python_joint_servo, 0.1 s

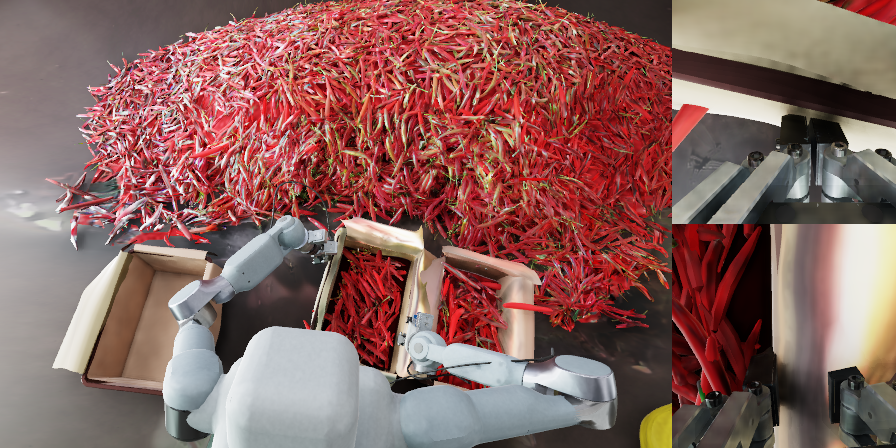R joints 5 15 -98 126 114 -1 45, 235 -275 187, 21 3 -98, -10 -99 -5, 22. L joints 24 -67 27 -68 7 30 59, 494 2 148, 4 -45 -89, -100 -9 0, 2. Camera 33 -37 1537, 40 3 -92, 10 -99 2
right.servo_j([0.091, 0.261, -1.702, 2.195, 1.983, -0.011, 0.789])
right.gripper.move(0.022)
left.servo_j([0.420, -1.175, 0.466, -1.187, 0.127, 0.515, 1.023])
left.gripper.move(0.002)

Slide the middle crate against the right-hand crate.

right.servo_j([0.102, 0.222, -1.707, 2.168, 1.957, -0.032, 0.785])
right.gripper.move(0.019)
left.servo_j([0.416, -1.201, 0.460, -1.200, 0.118, 0.518, 1.024])
left.gripper.move(0.003)
